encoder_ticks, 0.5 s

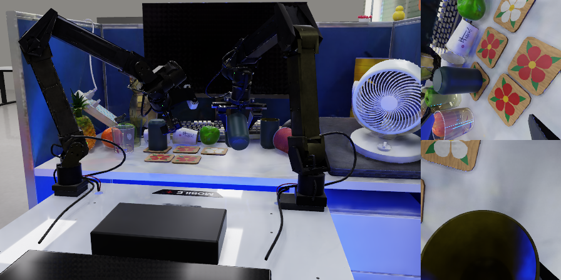R joints 33 101 80 -55 2 19, 320 -101 113, 21 10 -97, 25 -97 -5, 68. L joints -58 74 46 -27 -42 21, 262 106 147, 78 -2 -63, -57 -45 -69, 86. Camera -877 -197 362, 96 15 -23, 15 -99 0
2423,3195,2955,1426,2074,2259,68,1392,2891,2577,1744,1572,2282,86

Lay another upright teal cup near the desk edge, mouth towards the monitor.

2433,3375,3103,1194,2001,2303,54,1289,2960,2622,1659,1545,2356,88
